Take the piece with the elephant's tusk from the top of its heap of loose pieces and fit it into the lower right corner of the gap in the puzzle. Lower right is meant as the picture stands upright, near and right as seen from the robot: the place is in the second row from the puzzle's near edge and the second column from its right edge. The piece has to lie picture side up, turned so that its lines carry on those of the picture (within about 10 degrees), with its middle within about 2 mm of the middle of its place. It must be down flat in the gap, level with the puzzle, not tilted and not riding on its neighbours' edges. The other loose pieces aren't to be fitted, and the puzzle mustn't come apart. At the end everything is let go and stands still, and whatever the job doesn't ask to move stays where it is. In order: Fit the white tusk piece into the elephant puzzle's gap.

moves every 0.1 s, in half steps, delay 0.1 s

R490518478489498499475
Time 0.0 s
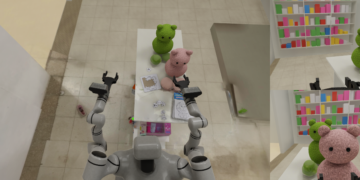C566 R572727371486527595599501514062e583746258 L462725376516526595598502483062e448746263

R482538455476496496475
R482536455476496496483e540486511
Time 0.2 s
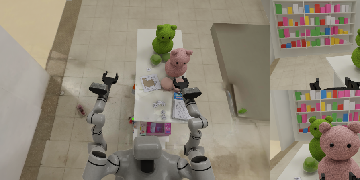C566 R571730368485533593599501515047e584746259 L462725376516526595598502483062e448746263

R482532455478496495500e549482512
R487538450475496492500
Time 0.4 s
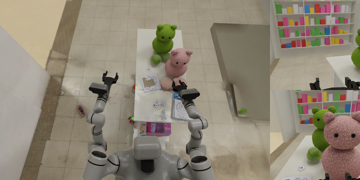C566 R568735362484543589599502517038e588744261 L462725376516526595598502483062e448746263

R487534456478498493500
R480532455478496495500e530480521
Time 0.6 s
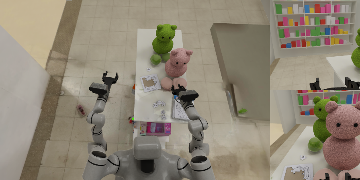C566 R567738358484549586599502517037e590743262 L462725376516526595598502483062e448746263

R479538450476496496500e533476523
R487534456480496493500
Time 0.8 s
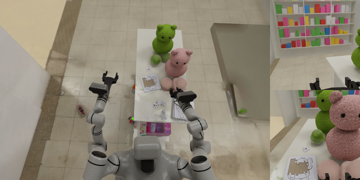C566 R564742353484556581598503518037e592741264 L462725376516526595598502483062e448746263

R484534454478496493500
R479538450474494494500
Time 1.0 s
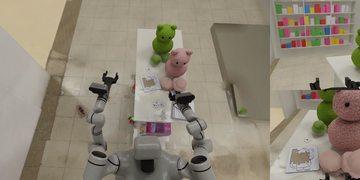C566 R563746349484563576598502519037e594740266 L462725376516526595598502483062e448746263

R479532456478494495500
R480534455479496497500e514480523
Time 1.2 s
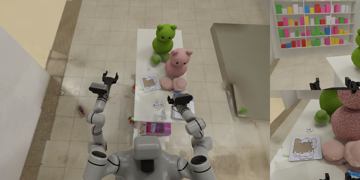C566 R561750344484570570598502520037e594738269 L462725376516526595598502483062e448746263

R480538452477496498500e518478522
R487534458478496493500
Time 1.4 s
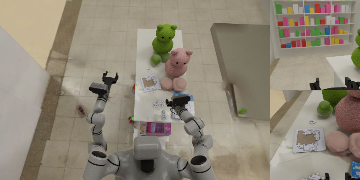C566 R559754339483575564598504521037e594736271 L462725376516526595598502483062e448746263

R492518477486498495500
R491514482491498498500
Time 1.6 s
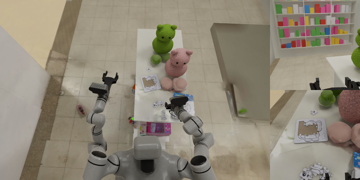C566 R558757335485580558598503522037e595735273 L462725376516526595598502483062e448746263

R490518478489498499500e521482509
R490518476487498499500e528478512
